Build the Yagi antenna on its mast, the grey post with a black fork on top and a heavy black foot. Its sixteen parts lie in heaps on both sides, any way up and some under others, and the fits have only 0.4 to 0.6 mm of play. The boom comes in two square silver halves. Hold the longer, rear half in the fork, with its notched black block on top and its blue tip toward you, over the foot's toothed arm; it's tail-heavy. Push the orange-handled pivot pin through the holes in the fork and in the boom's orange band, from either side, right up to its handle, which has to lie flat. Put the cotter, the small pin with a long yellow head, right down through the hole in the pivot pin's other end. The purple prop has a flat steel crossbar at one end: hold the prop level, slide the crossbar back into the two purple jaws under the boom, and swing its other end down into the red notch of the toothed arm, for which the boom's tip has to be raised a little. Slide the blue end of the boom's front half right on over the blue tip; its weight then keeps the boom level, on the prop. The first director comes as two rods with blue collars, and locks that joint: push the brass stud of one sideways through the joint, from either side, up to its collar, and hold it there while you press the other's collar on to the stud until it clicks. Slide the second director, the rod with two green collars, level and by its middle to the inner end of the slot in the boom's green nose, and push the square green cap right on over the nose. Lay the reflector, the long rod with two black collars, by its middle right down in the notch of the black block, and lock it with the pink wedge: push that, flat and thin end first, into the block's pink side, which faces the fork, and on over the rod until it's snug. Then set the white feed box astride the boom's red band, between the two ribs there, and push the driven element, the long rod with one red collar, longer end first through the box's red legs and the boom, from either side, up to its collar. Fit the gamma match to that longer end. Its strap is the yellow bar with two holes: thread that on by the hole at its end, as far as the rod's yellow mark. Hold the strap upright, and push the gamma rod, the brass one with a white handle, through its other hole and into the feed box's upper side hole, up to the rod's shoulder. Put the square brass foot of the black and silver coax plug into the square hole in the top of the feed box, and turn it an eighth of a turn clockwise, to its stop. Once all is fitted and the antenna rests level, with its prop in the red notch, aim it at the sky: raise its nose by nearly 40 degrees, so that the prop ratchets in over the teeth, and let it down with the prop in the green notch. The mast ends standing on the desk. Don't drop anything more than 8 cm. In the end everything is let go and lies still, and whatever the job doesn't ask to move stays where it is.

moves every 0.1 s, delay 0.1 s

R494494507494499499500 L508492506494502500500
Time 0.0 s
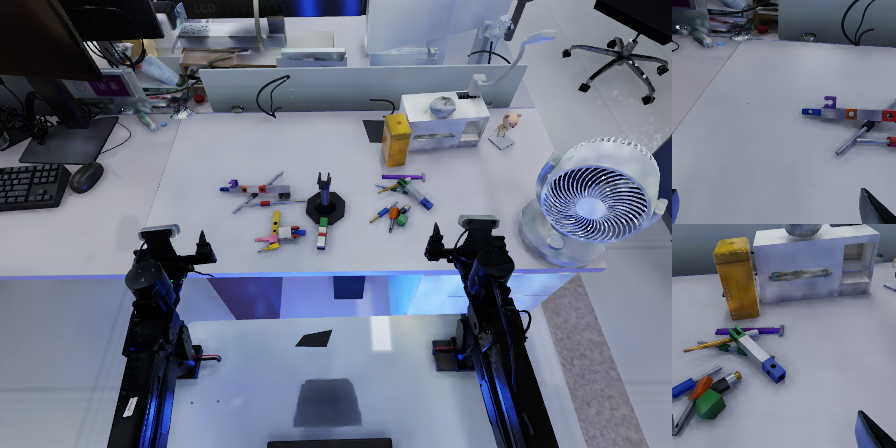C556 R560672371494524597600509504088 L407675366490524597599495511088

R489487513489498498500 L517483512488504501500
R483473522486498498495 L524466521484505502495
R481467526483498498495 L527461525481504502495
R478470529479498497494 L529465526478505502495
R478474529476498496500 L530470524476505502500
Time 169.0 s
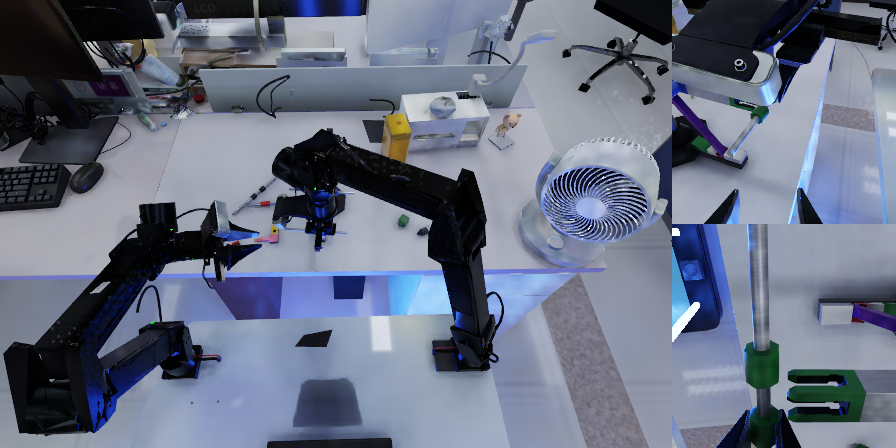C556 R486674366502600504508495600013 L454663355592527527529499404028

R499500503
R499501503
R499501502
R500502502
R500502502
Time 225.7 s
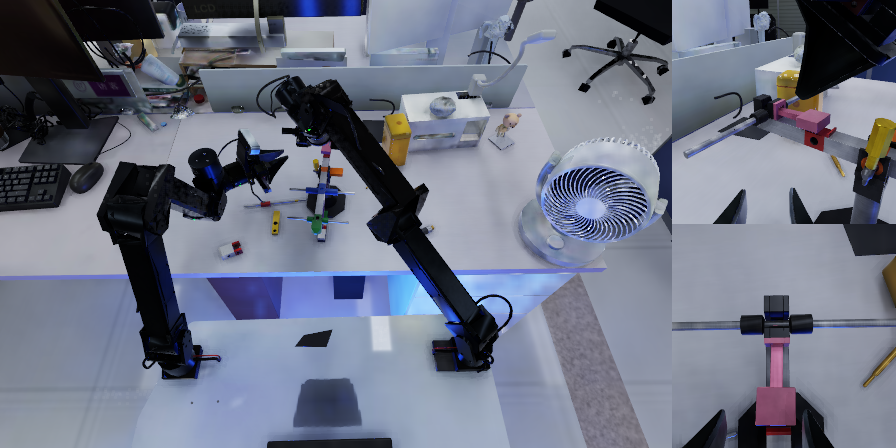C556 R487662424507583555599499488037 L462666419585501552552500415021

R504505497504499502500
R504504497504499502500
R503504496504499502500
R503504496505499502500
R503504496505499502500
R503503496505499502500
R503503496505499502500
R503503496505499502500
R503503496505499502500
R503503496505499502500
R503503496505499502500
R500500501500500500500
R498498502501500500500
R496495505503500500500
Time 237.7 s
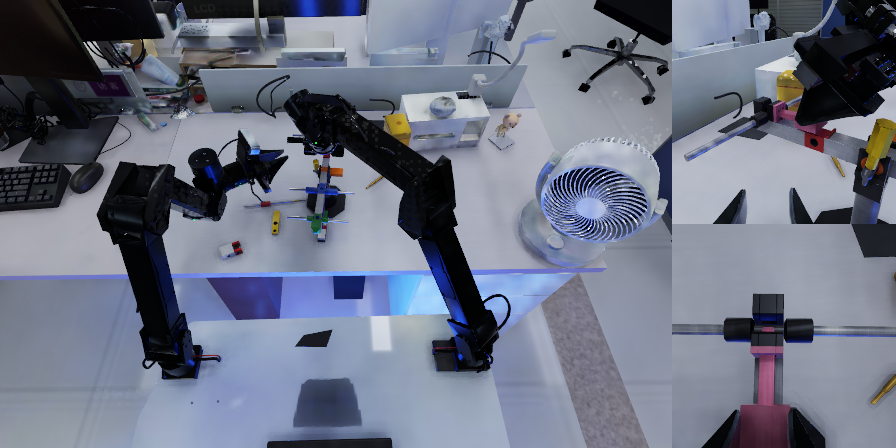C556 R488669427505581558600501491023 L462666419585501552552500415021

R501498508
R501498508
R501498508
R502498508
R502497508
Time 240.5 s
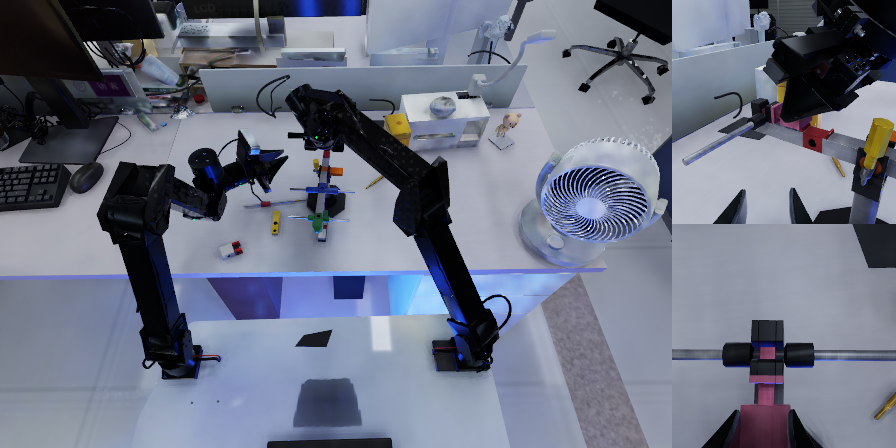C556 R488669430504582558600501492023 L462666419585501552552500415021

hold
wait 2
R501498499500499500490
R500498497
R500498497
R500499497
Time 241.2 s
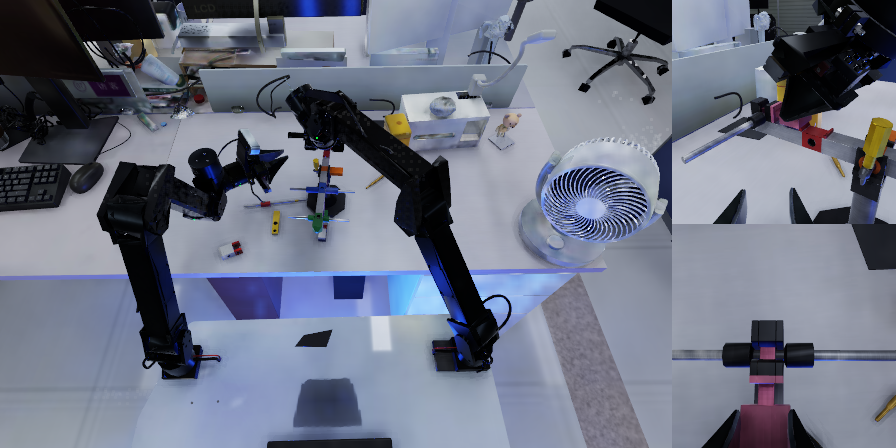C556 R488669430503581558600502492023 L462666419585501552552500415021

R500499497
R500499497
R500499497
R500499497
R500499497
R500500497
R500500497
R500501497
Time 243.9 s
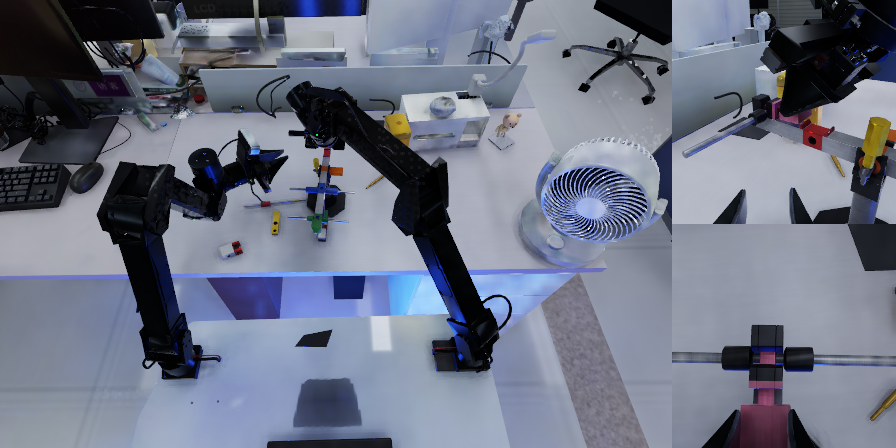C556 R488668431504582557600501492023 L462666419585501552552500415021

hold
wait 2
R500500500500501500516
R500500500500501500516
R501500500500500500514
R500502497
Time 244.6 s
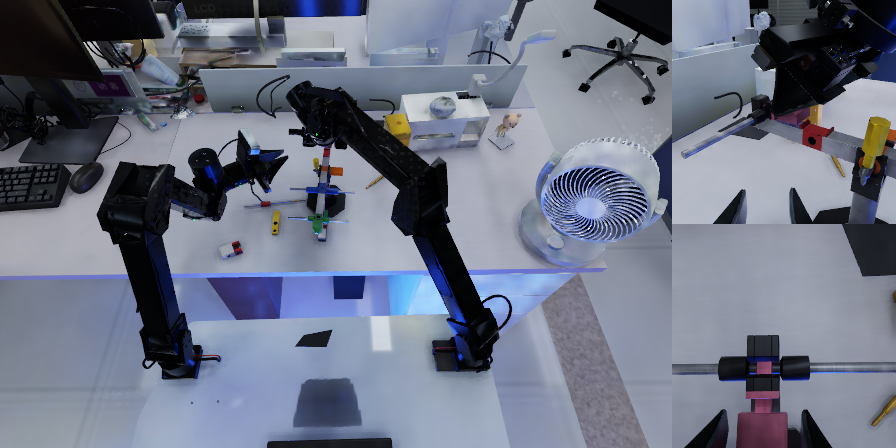C556 R489668432505581559599501490037 L462666419585501552552500415021

R499501496
R498498497
R498497497
R499498498 L496503495497500506500
R499499499 L492506489494500512500
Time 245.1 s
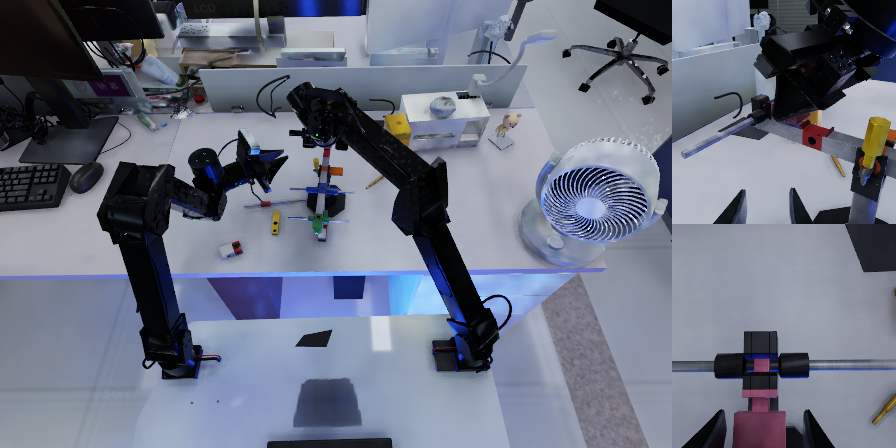C556 R489668432504581558600501490037 L461667419585503552552499415021

R499493494 L489509486492500517507
R498487489 L488513485491500518507
R507479490 L488517485490500519507
R518477493 L487515485490500520500
R530484502 L486516481489501521507
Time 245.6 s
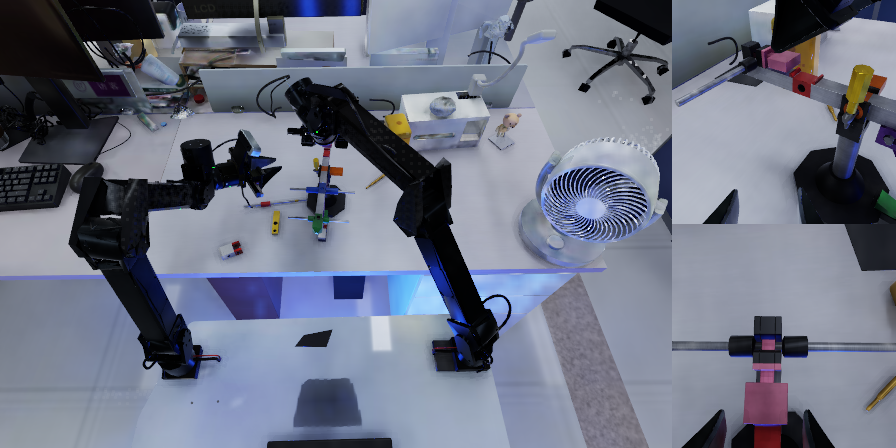C556 R490661428503581558600502492037 L456670412580533550552501415030

R536492509 L484516477489501522505
R531498510 L481518471487501526508
R524498508 L480519468485502528506
R510498504 L478520464484503530509
R503500503 L477521461482503532507
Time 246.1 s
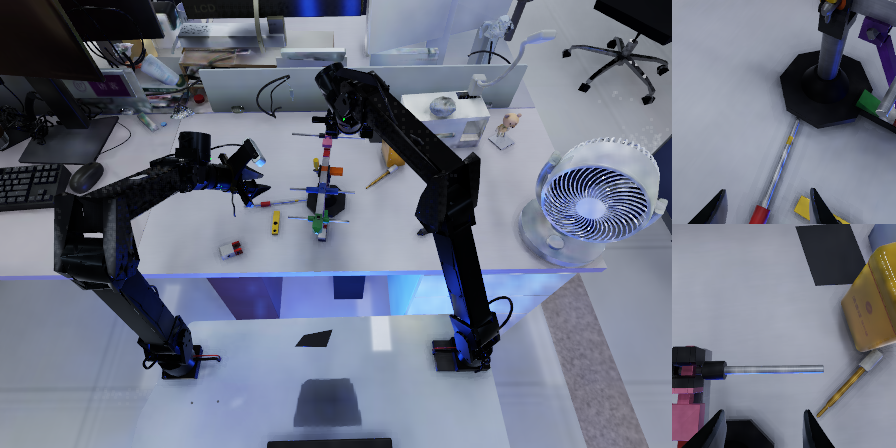C556 R504658431505582558599502490037 L448677401560571538550504414043

R499502501 L475520461482503533507
R499502501 L474519461482502532500
R499502501 L473518461482502532500
R499501501 L472518462482502533500
L472517462482502533500
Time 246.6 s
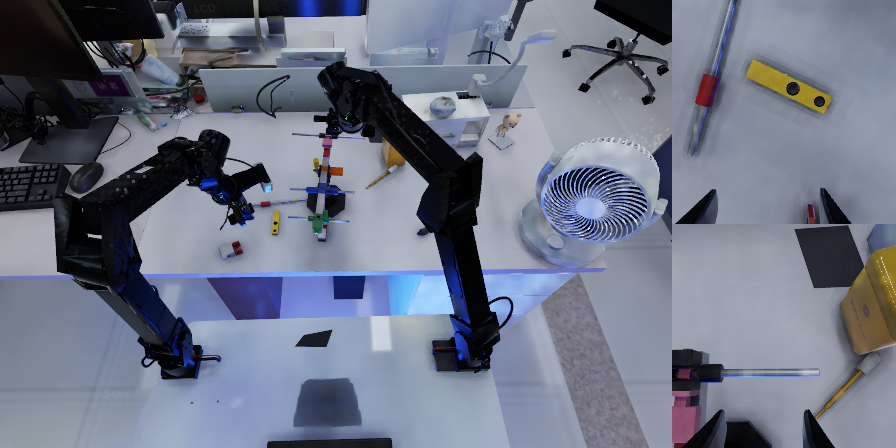C556 R504658431504582558600502491037 L437685385517598513545504411049

L472515463483501533500
L475512467485500529500
L477509471487500525500
L485504482492499515500
L492501491496499507500
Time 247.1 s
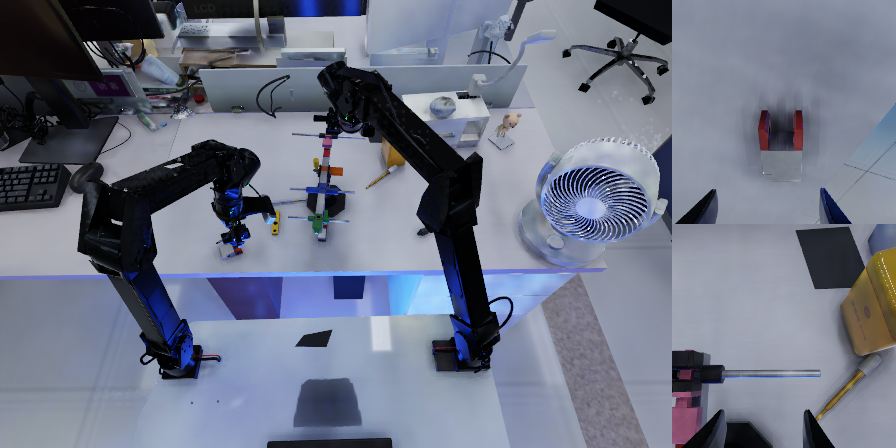C556 R504658431504581558600502491037 L428690372478597492541502409049

L497499495498499502500
L498499495
L498499495
L498499496
L499500497
L499500498
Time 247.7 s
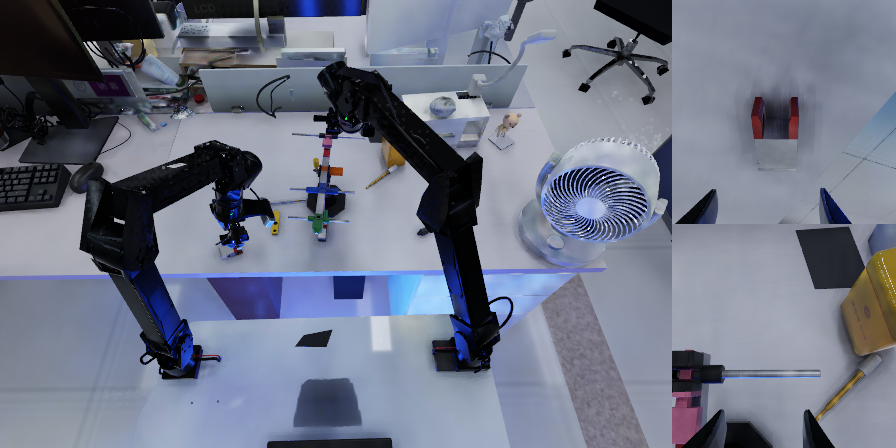C556 R504658431504581558600502491037 L428690372477597492541502409049

hold
hold
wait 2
L498513499
L496525499499501501500
L495531500
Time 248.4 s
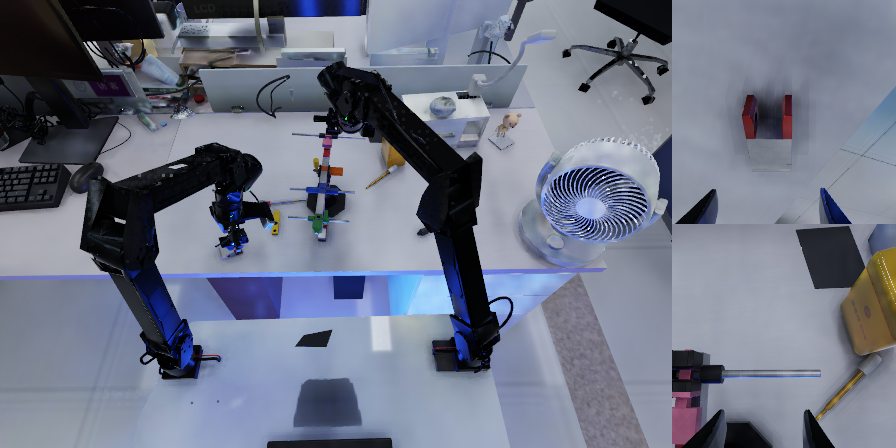C556 R504658431504582558600502491037 L427694370475596489542500409049

L495529501
L495522502
L496518502
L498510503501501500460
L499504502501501500460
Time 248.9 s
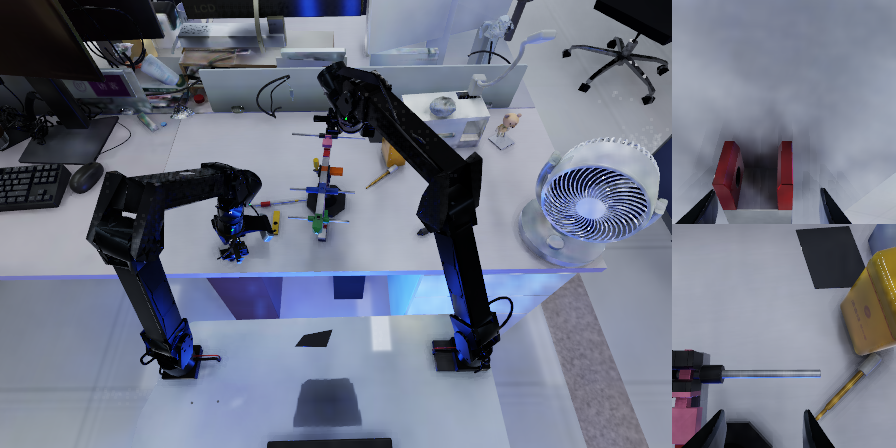C556 R504658431504582558600502491037 L425704369475596489541501409036

L500500502501501500464
L500500501501501500473
L500500501501501500473
L500500501500500499473
L500488501
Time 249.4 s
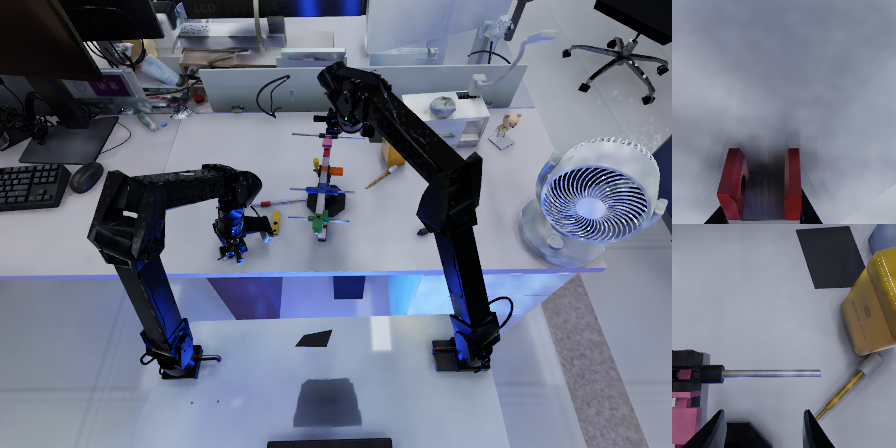C556 R504658431504582558600502491037 L424704370474596490541501409028

L500475501
L500466499
L500466496
L500479496
L500491496
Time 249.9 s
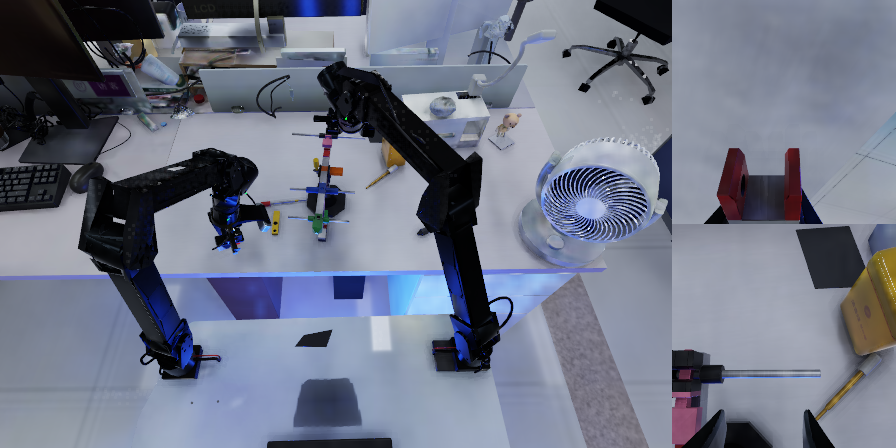C556 R504658431504582558600502491037 L424692371475596491541502409028

L500498497
L501499498
L501499498
L501499498
hold
hold
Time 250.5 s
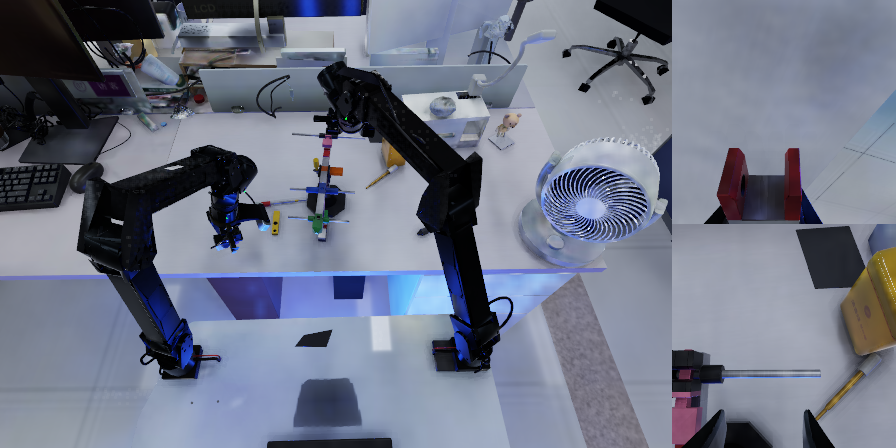C556 R504658431504582558600502491037 L424692370475596490541501409028

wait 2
R500500490505501501500 L508485497503496494490
R501499480509501502500 L516471494505492487490
R500492471515501504500 L530459493507487478490
R499485470519501507500 L540457493506485473490
R501487465522502508500 L552466502504485472490
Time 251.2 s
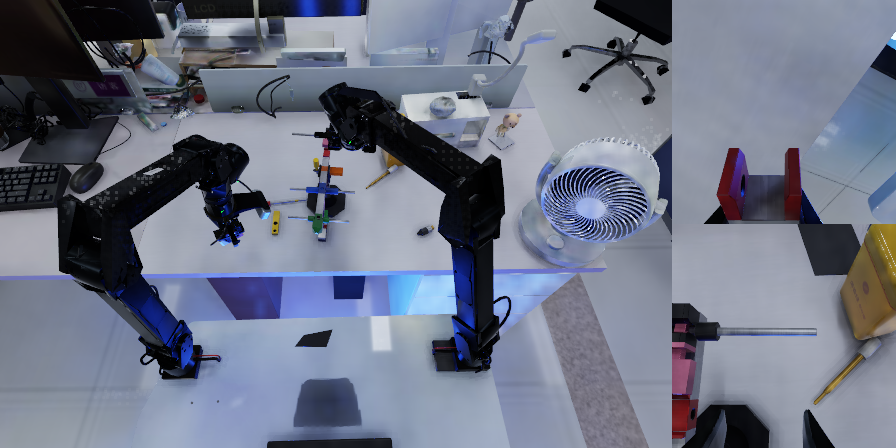C556 R504660422502576565600504493037 L432680368494600496551499414028

R501489461523502508500 L559475510502487472490
R502488454525503509500 L563480514500489473490
R502487450527503510500 L564478515499490472490
R503487447528503511500 L563474513497491472490
R504487445529503512500 L562470510496493472490
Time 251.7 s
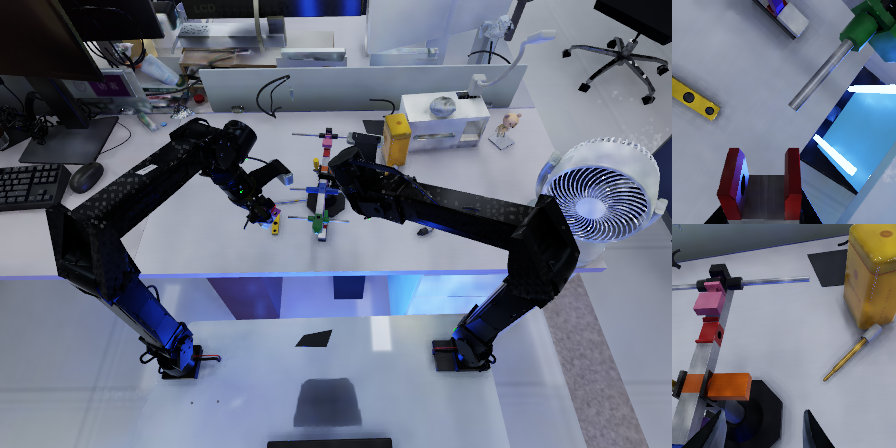C556 R505658395493546589598519498037 L460667373539592502561475425028

R506487448527503512500 L561466506494495472490
R507487451525504511500 L561464504492497473490
R507488461520504509500 L562469507491499474490
R507490468516503508500 L563475511490501474490
R506492483509503505500 L561486516491502477490
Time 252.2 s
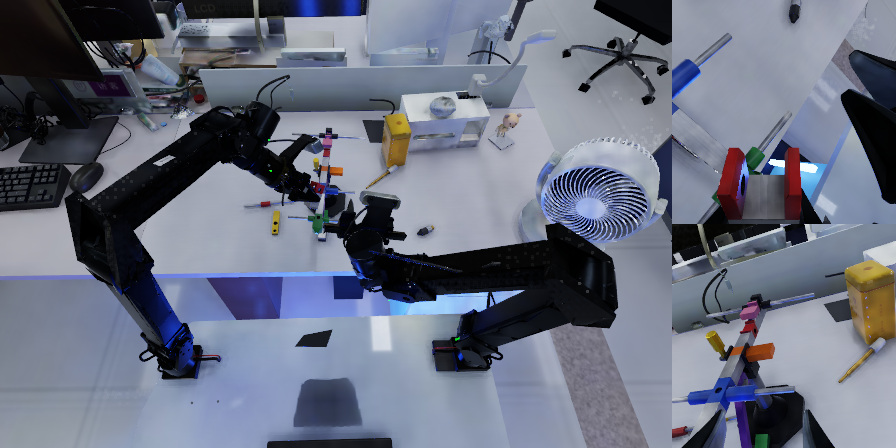C556 R507655372489512599594533506037 L488654377571570495549445432028

R504495495504502503500 L559493518492503479490
R502498500 L549497515493504484490
L539497511495504486490
L522495506498502491490
L510494503500501494490
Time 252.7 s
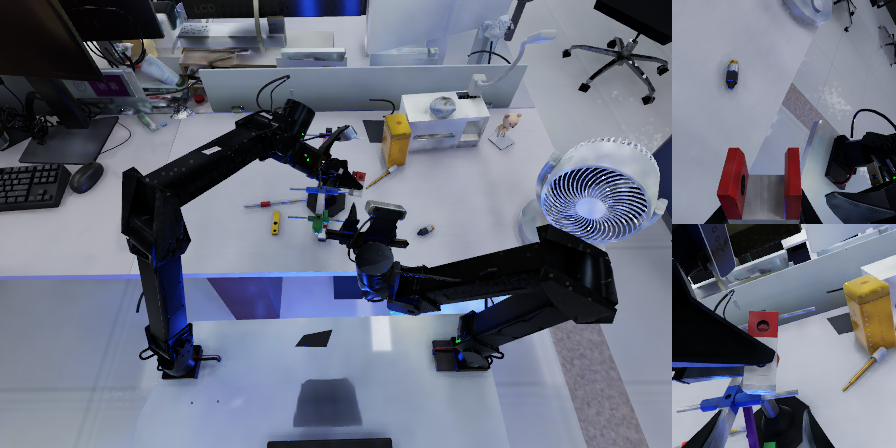C556 R508653371490508599593535506037 L507655383584553486534429438028

L504494502501501496490
L503495502501501497490
L503495502501501497490
L503496501501501497490
L503498501
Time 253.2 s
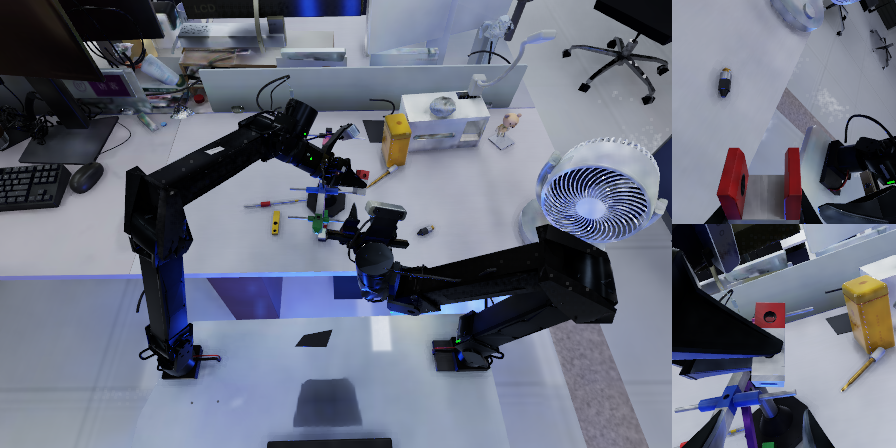C556 R508653371491508599593535506037 L508654383585551486532429437028

hold
hold
hold
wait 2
R500500506
R500501512
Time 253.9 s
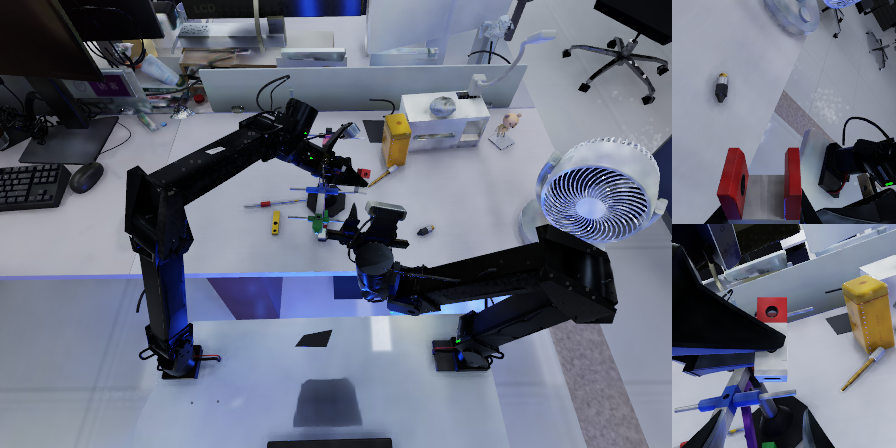C556 R508654371491509599594535505037 L508653383586550486531429437028

R499501516500498500500
R497499517
R496498515
R496498512
R496498510
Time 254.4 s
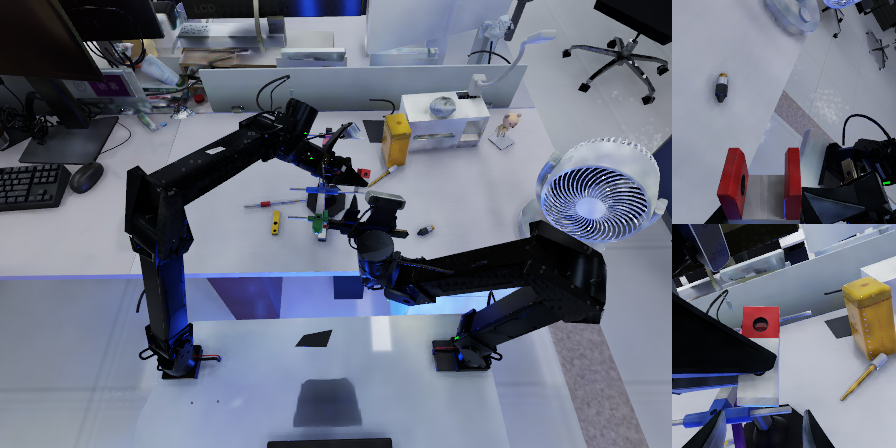C556 R508655378491509599594534506037 L508653383586550486531429437028

R497498509
R497498508
R497498508
R497498508
R497497508
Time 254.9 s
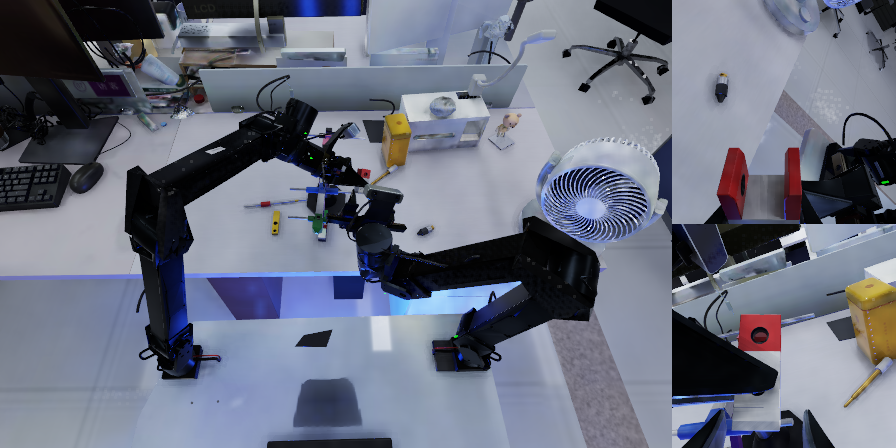C556 R508655382490509599594534506037 L508654383586550486531429437028

R498497505501499501462
R498497503501499501462
R498498501500499501475
R500499501500500501480
R500499501500500500480
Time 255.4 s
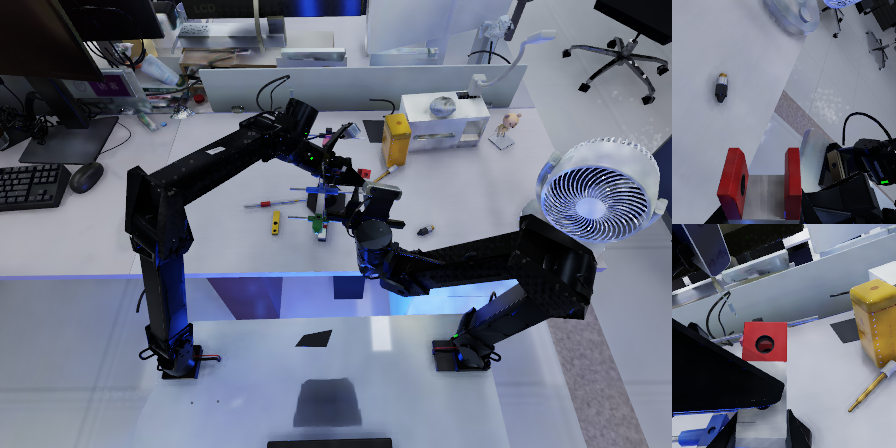C556 R507655383489509599594534507020 L509654383586550486531429437028

R500499501500500500480
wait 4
L500500500500500500515
L500500500500500500515
L500500500500500500513
hold
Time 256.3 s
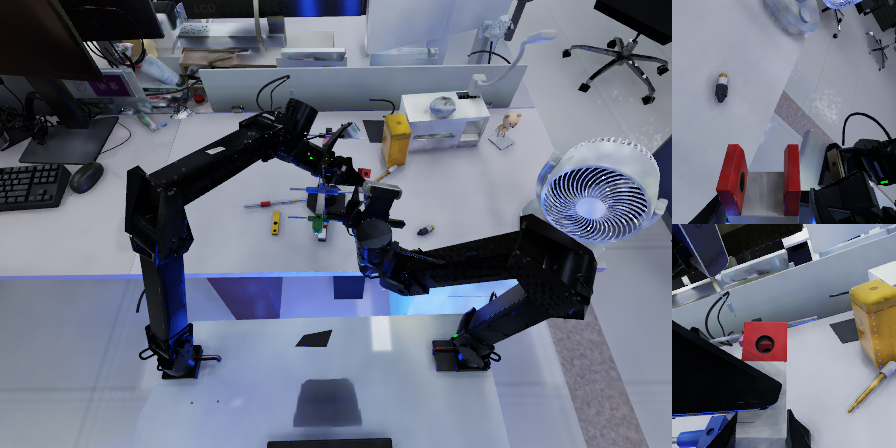C556 R507655383490509599594534507020 L508654383586550486531429437041

hold
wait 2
L492495501
L486492503
L483490503
L489490502
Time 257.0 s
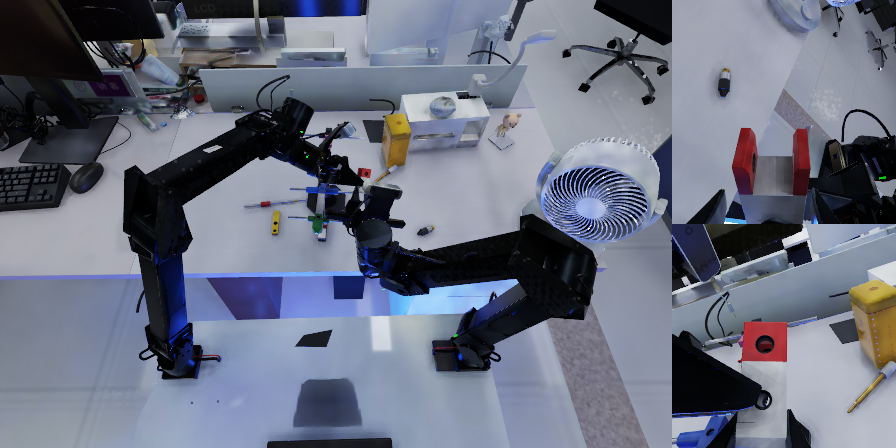C556 R507655383490509599594534507020 L505653384585550486532428438041

L492491500
L492492500
L491491501
L492491501
L493491500
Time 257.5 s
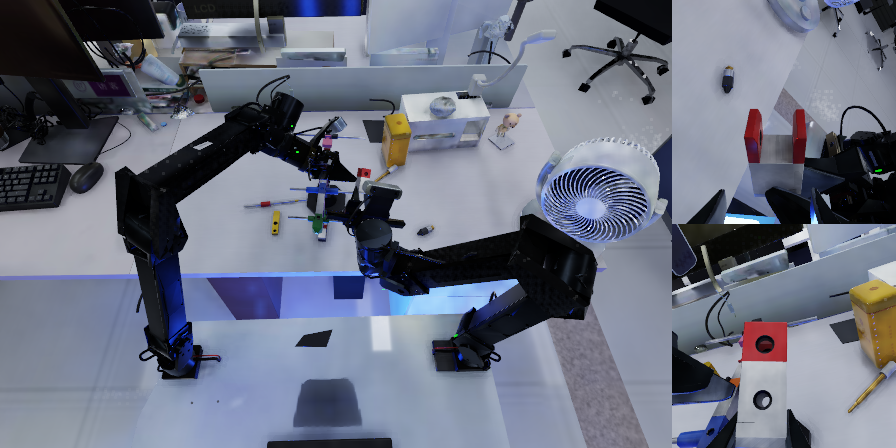C556 R507655383490509599594534507020 L501650385585550486532428438041

L492492500
L493492501
L495494501
L498495500
L499496499
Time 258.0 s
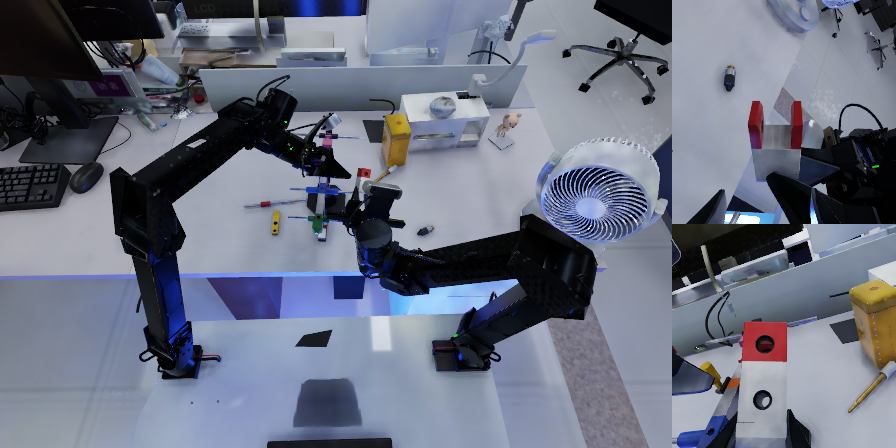C556 R507655383490509599594534507020 L499649385585550486532428438041

L500496499
L500496499
L499496499
L500497499
L500498500
hold
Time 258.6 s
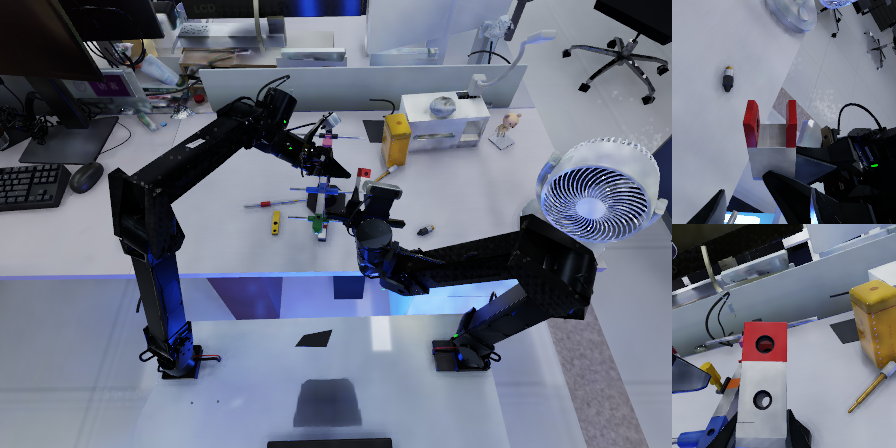C556 R507655383490509599594535507020 L499648385586550486531429437041

hold
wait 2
R504485507501496500490 L493496489
R508470514502492500490 L486492478
R514455515503488499490 L479486466
R518452512503485496490 L475484460
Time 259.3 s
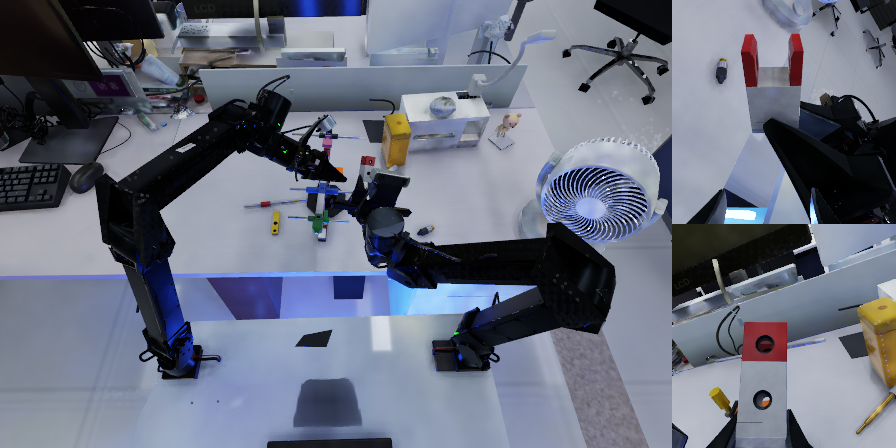C556 R511643388482505598592537515020 L495645377586550486531429437041

R521451503505484495490 L475485459
R522453495505484494490 L476488462
R512454500500487501490 L481492470
R502453509494490508490 L485495477499500502500
R487464526486495517490 L492499488
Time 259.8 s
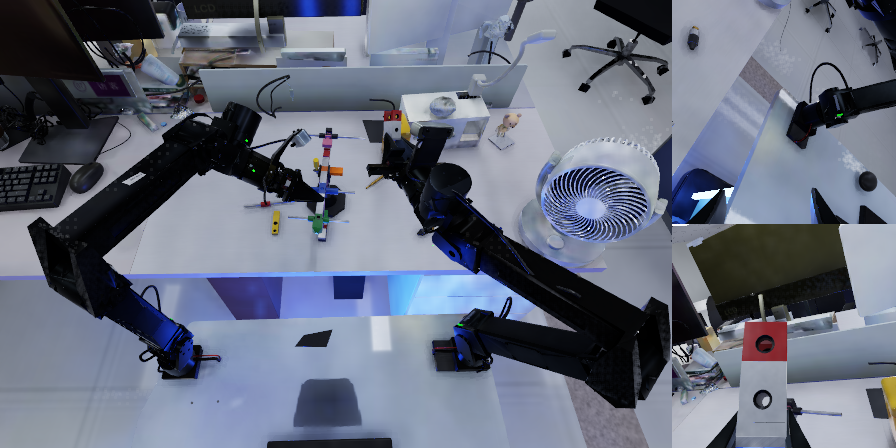C556 R519616390464497593586538534020 L485637361586549486530429436041

R477473539480500522490 L497502496
R472483547478503526490 L500504500
R472485549478506528490 L500504501
R471490550478508529490 L500504501
R471495551478510529490 L500504501
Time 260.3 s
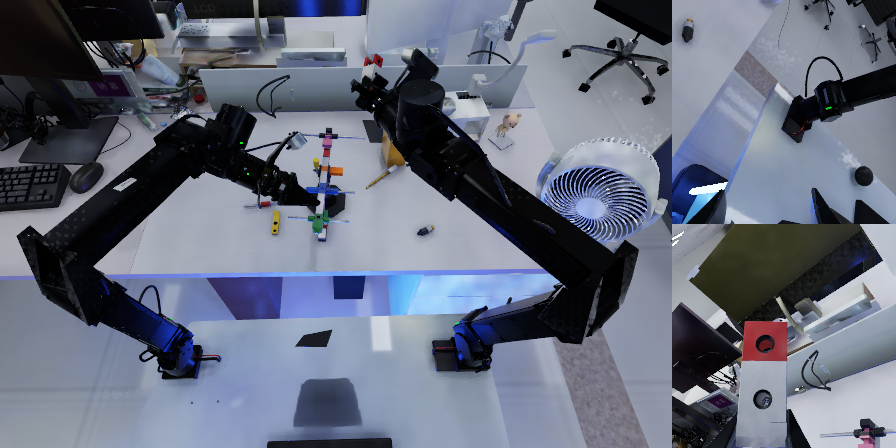C556 R506603412466512593564576514020 L484637359586549486530429436041

R470506550478511529490 L500504501
R470513549478511530490 L500503501
R472531541474506526490 L500502501
R475545533471501522490
R481555519468496518490
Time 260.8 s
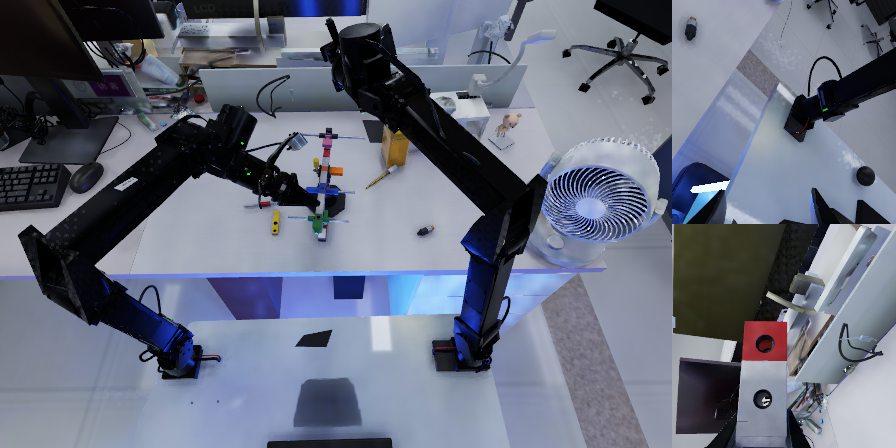C556 R490611433467533588528593476020 L484638360585550486531429437041

R484558509466493516490
R488555499465493516490
R490552494465494515490
R494548489465496515490
R496544487464497515490
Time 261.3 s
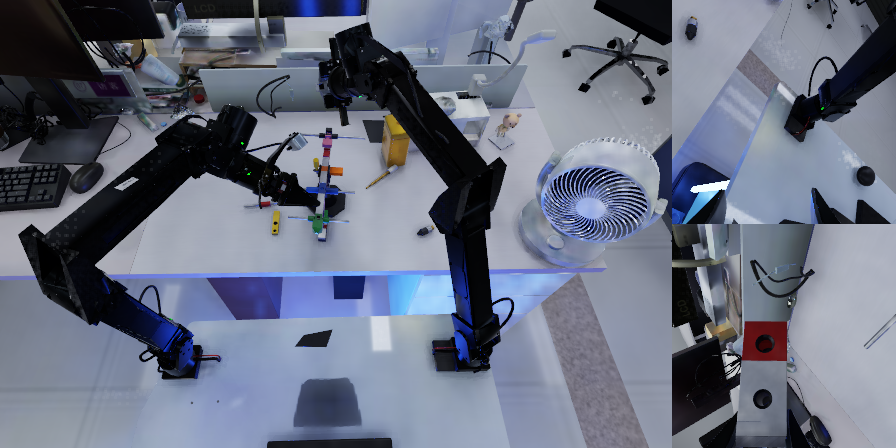C556 R484635434448563558512573433020 L484638360585550486531429437041

R499538484464500515490
R500535481464501515490
R502530479464502515490
R502526479464503515490
R503519480467503513490
